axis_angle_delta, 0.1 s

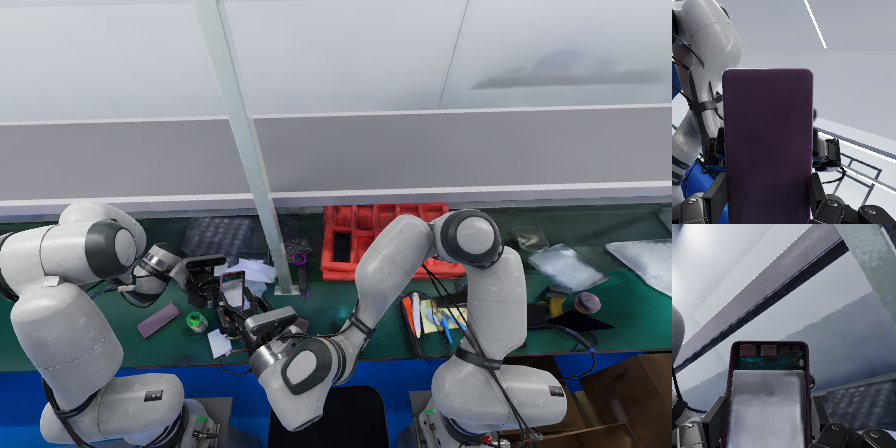R 252 196 356, 83 56 0, 46 -69 -55, 67. L 236 209 328, -56 -72 41, -47 69 55, 64. Camera -126 -64 1104, 62 -1 -78, -3 -100 -1

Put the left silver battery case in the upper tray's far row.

right position: -0.1 -0.1 0.2; rotation: 1.00 -0.01 0.03 0.4; gripper: 2.7
left position: 0.0 0.0 0.0; gripper: 2.5
